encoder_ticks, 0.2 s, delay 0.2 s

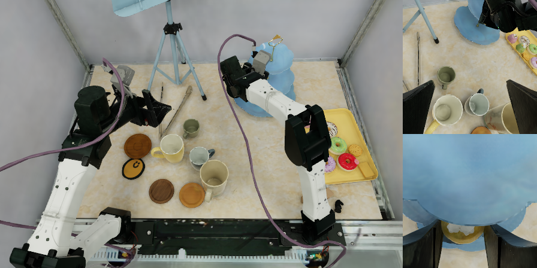R joints 30 123 105 -37 55 47, 510 -156 137, 69 -54 -48, -61 -80 3, 45. L joints -12 54 63 -25 28 -14, 290 165 325, 75 -62 -25, -52 -77 37, 89. Camera -160 12 950, 49 4 -87, 1 -100 -4
2392,3443,3244,1626,2678,2587,45,1915,2666,2764,1766,2361,1884,89

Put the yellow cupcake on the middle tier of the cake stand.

2383,3443,3260,1613,2659,2584,41,1915,2666,2764,1766,2361,1884,89
